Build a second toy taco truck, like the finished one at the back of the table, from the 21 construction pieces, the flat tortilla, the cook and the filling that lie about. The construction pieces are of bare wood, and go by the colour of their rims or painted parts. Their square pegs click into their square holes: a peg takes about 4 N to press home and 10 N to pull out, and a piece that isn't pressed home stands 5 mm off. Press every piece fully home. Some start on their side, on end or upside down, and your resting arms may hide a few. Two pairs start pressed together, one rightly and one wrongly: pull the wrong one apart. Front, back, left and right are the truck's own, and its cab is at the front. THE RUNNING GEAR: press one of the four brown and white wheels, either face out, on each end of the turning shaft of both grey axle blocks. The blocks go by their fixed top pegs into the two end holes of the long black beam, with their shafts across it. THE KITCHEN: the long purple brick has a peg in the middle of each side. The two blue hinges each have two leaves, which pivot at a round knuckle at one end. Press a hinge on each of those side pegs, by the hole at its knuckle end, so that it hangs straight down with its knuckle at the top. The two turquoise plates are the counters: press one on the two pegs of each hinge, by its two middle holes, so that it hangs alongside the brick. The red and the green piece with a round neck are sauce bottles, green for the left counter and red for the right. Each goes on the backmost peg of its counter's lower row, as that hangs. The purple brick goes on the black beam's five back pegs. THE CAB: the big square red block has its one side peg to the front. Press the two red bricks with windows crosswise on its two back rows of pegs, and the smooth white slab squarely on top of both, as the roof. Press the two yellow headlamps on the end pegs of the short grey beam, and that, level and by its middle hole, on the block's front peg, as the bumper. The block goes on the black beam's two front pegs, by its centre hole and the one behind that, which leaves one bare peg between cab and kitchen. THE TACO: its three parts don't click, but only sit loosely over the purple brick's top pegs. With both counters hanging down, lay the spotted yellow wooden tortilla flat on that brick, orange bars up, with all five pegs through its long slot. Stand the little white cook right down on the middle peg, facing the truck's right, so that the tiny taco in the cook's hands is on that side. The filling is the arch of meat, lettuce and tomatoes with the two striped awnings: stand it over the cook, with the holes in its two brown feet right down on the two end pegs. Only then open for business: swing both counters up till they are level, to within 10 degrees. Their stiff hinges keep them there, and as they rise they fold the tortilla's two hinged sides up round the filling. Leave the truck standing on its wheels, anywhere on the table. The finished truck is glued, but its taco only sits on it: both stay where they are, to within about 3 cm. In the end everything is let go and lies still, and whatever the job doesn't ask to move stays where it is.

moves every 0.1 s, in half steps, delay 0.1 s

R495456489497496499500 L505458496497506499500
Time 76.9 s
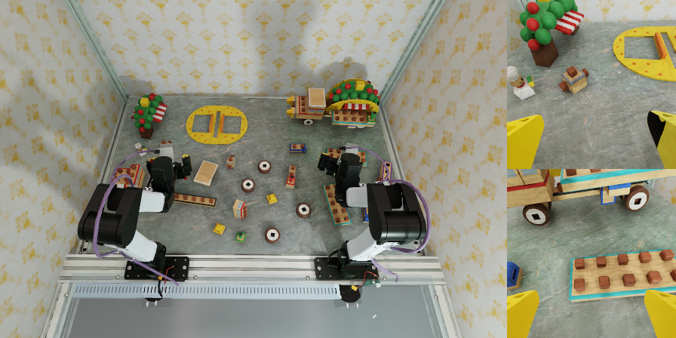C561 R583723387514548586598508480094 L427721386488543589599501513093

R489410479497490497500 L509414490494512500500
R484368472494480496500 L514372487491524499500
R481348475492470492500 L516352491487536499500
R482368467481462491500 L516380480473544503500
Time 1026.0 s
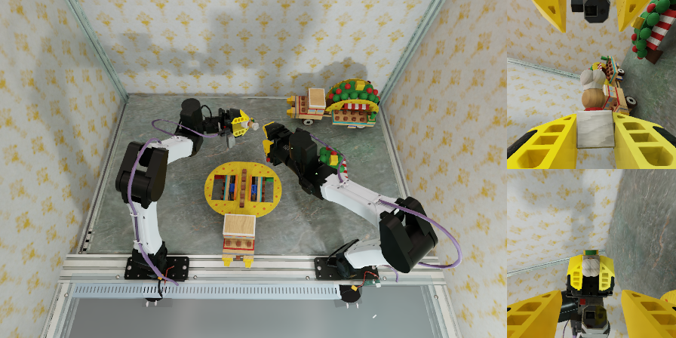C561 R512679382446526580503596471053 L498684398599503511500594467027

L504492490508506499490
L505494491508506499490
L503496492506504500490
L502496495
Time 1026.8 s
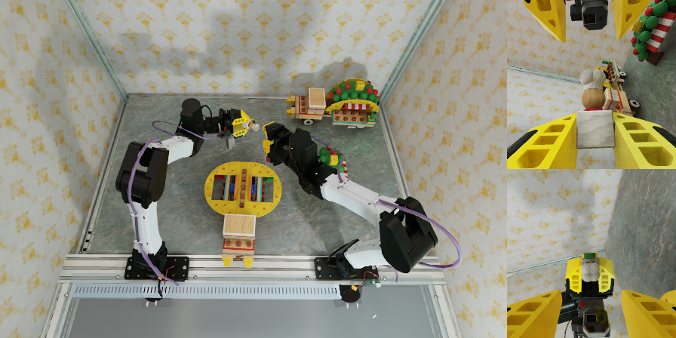C561 R512679382446526580503596471053 L499683397600502508500596471027

R474508526505494507492
R467510536508492508495
R471504534508492509500
R476492530510496509500
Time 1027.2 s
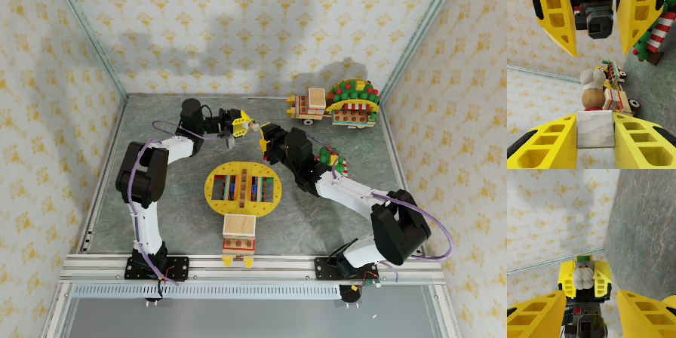C561 R509682385444526579503596471045 L499683397600502508500596471027

R480484526510496509500
R483484527510498509500
R487492525507500506500
R488498523504500505500
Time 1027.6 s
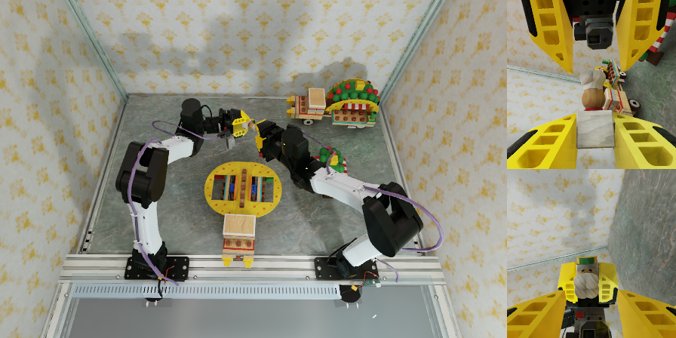C561 R506681388442523578502596473045 L499683397600502508500596471027

R490498522
R492498523504500505500
R493500518
R495500515
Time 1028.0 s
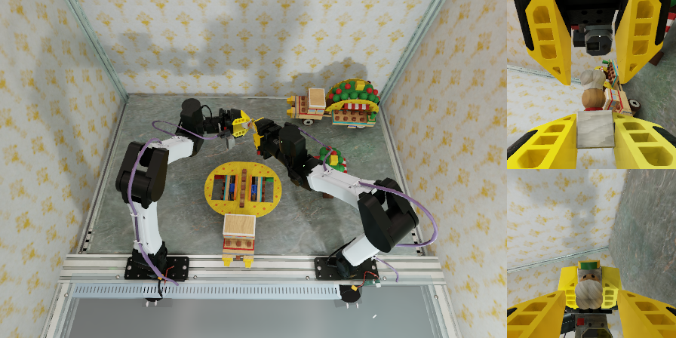C561 R504681390442522578501596474045 L499683397600502508500596471026

R498498512
R500496511
R499498509
R499498509
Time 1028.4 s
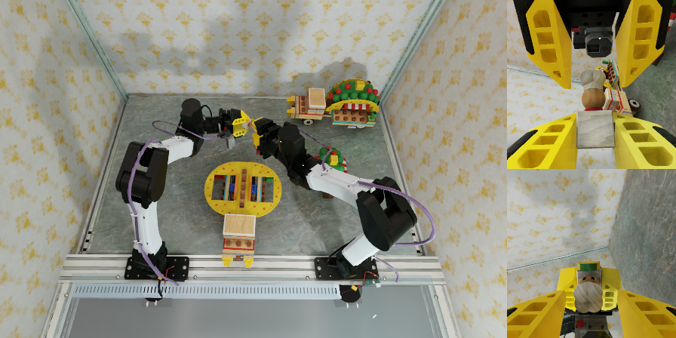C561 R504682390442522578501597474045 L499683397600502508500596471026

R499500509
R500500506
R504500505
R504498505
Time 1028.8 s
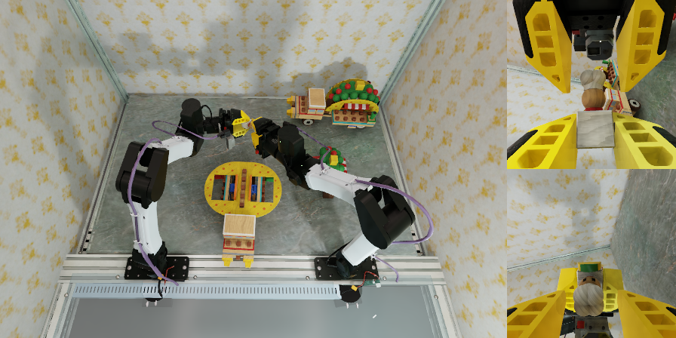C561 R503682391441520578500597475045 L499683397600502508500596471026

R505500502
hold
hold
R500502500499500498460
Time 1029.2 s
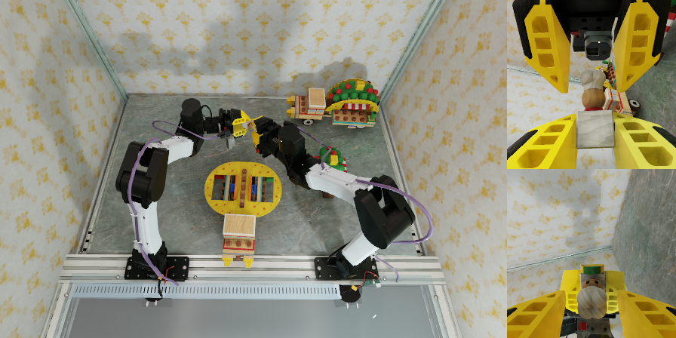C561 R503681391441520579500597476045 L499683397600502508500596471026

R500502500499500498460
R500502500499500498477
R500502500500500500480
R500502500500500500480
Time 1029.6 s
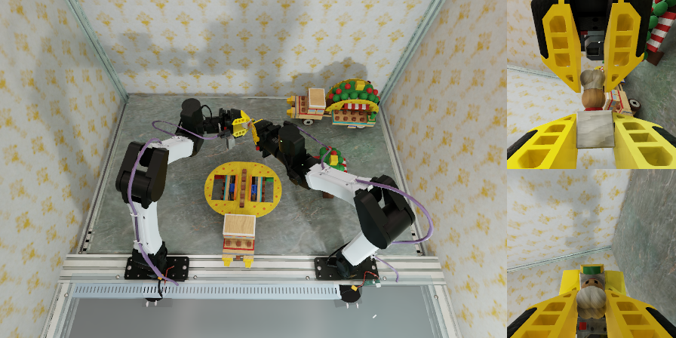C561 R503681391441520579500597476022 L499683397600502508500596471026

R500502500500500500480
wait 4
L500500500500500500523
L500500500500500500523
L500500500500500500520
hold
hold
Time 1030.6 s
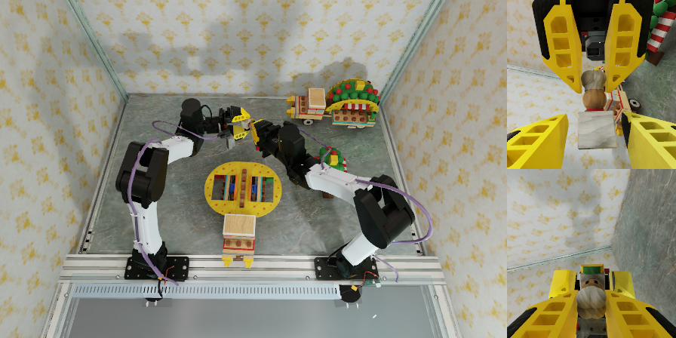C561 R503681392441520579500597475022 L499683397600502508500596471048

hold
L491500499
L480500500
L466500497
L460500493
L456498495
L456492495
L464490491
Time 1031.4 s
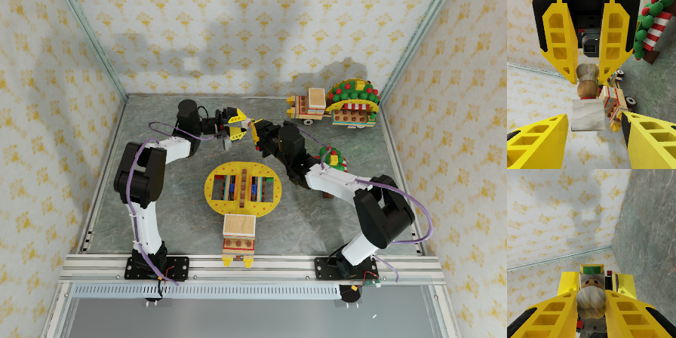C561 R503681392441519579500597476022 L495685397600503509500595470048

L467490490
L468490492
L468490492
L466490492
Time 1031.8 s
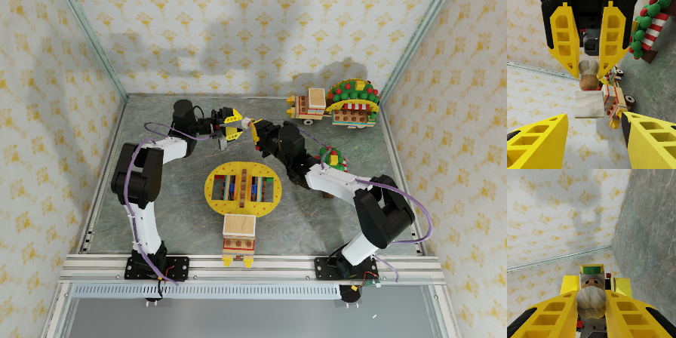C561 R503681392441519579500597476022 L492685397600503509500595469048

L473490492
L479490491
L483490492
L486490493
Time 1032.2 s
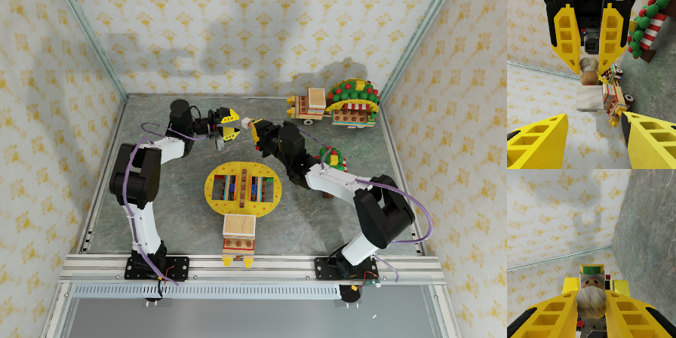C561 R503681392441519579500597476022 L490685397600503509500595469048

L486490493
L485490495
L488490497
L492492497
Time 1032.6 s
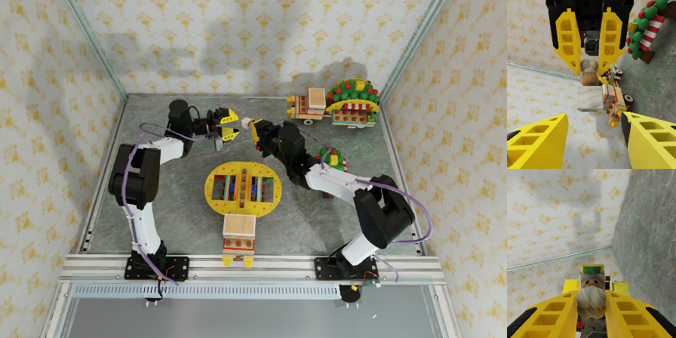C561 R503681392441519579500597476022 L489684396600503508500595469048

L497496497
hold
hold
hold
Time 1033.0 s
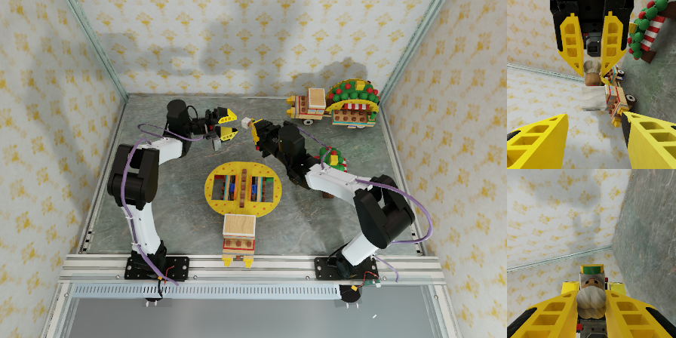C561 R503681392441519579500597476022 L488683396600502508500596471048

hold
R498502490504488490490 L490488487484498503512
R496502480509476481490 L479474470468496502512
R495502472514466472490 L467472453454496504507
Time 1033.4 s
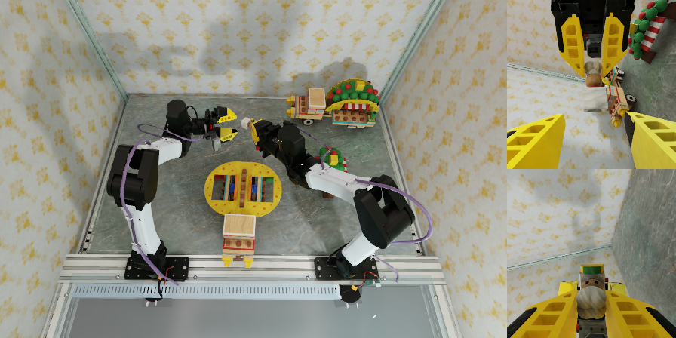C561 R503681391440519577502597477022 L488682395600502508500595470056

R493502464515462468490 L461480445444496506500
R490502456515458463490 L461504443434496508500
R491498452517456463490 L462522440426496510500
R490490450517454464490 L461532438423496509500
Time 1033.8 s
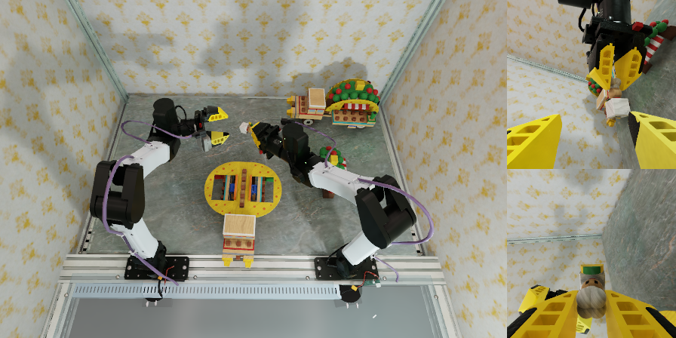C561 R502684389431524568519597485022 L481674386599506511500590456060

R491484452518454466490 L461536434423498509500
R489478455520454465490 L460540432425498508500
R489472455521454467490 L461542428427498507500
R489472455521452467490 L462550425426500505500
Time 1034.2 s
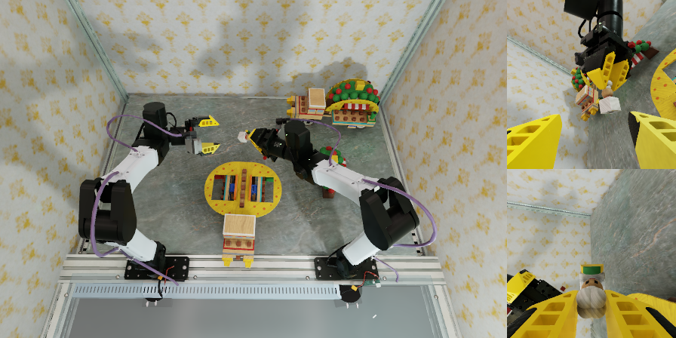C561 R501686384422532554538593498022 L474675377598512512499574433060

R493476453521452467490 L463552422426500505500
R495478452520454465490 L465556422428500504500
R496486450517454464490 L466552421430500504500
R496490450516454465490 L470550424434500502500
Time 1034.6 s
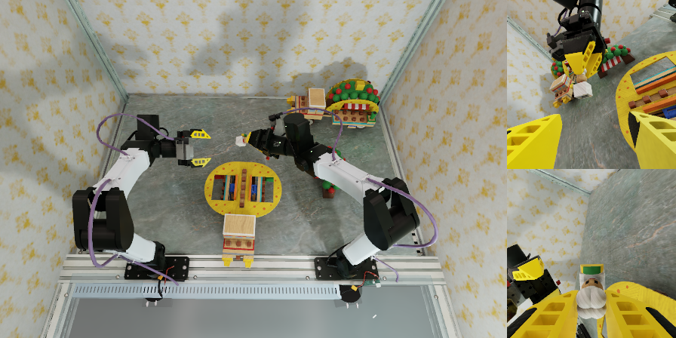C561 R499684379418540541550585518022 L468682369597520511499552415060

R498496449515454463490 L474550428435500501500
R497506447512454462490 L481558439435500501500
R497516447511454460490 L483570449431500501500
R496524445509452459490 L489584459427498503500
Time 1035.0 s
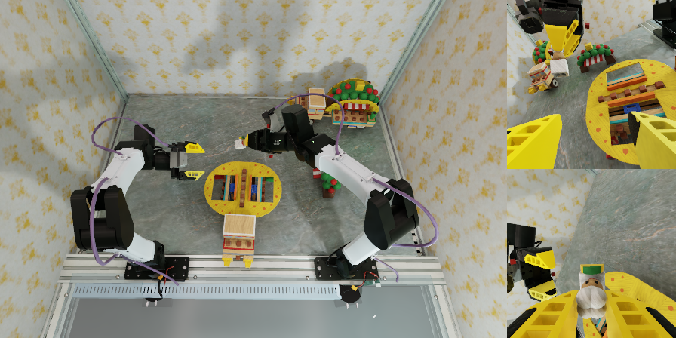C561 R498680376418548530557573538022 L463688360597524508500532405060

R497526442506452458490 L493592464425498503500
R493524438506452458490 L498566470442498503500
R493522433507450460490 L500540478457498501500
R498522434506452458490 L499518483468498501500
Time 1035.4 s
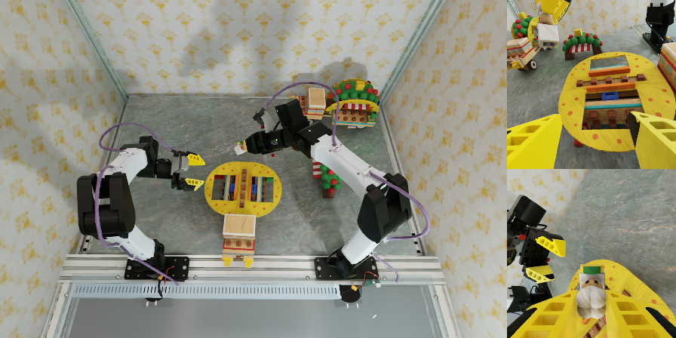C561 R497682372422560519559559556022 L462699357596527503501510401060

R501524436508454457490 L501514487471500499500
R505524439507456456490 L501512487473500498500
R508526438509456455490 L501512487473500498500
R512526441508456453490 L500508489478500499500
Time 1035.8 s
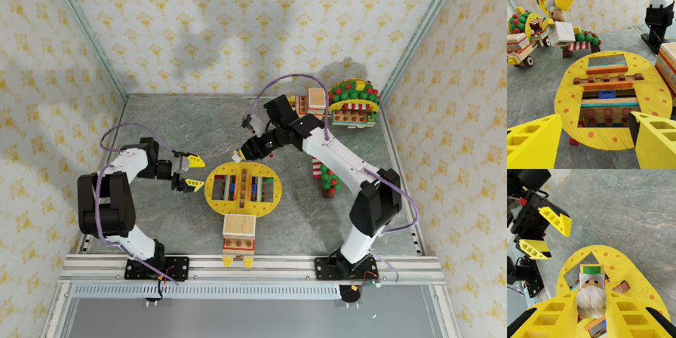C561 R494683367430571508553544573022 L462700357596527502501506400060

R514528440508456453490 L501504491482500499500
R514528442508456453490 L500500494489500500500
R518528440508458453490
R521528441508458451490 L501496502
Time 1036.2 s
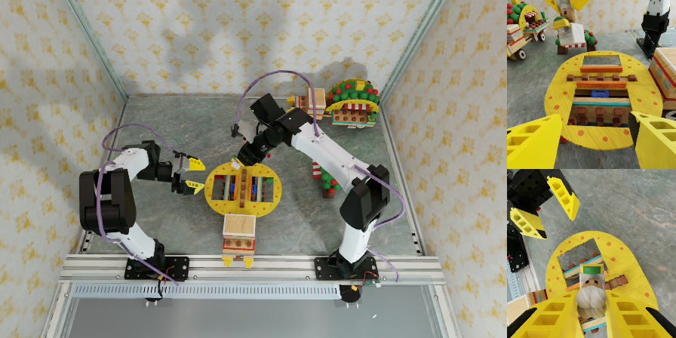C561 R492685362441581503542528586022 L462701355596527500501497400060

R522528443508458451490 L500496504
R524530449509458450490 L500498504
R526532450509458450490
R529530455507464456490
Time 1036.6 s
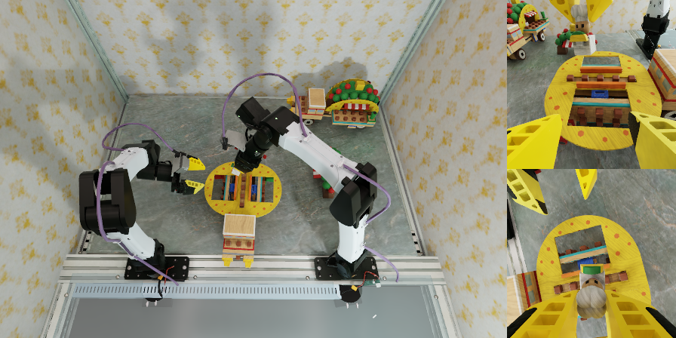C561 R491688358456590500527513595022 L462701355596527500501497400060

R531526461504470459490
R532522467502476464490
R531520470501478467490
R529520470499484472490
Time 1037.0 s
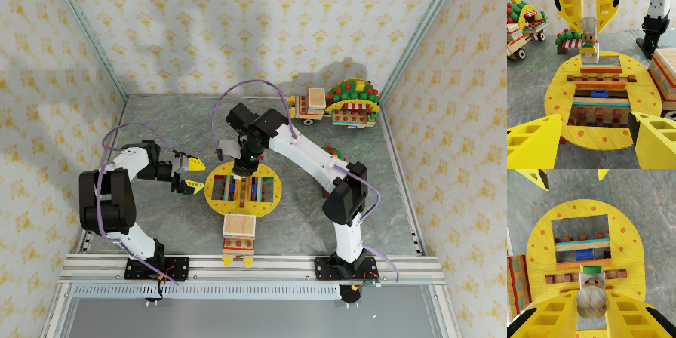C561 R491691356467594501514503599022 L462701355596527500501497400060

R527522471494488476490
R525524472494494481490
R524528470492496482490
R524534470490496482490
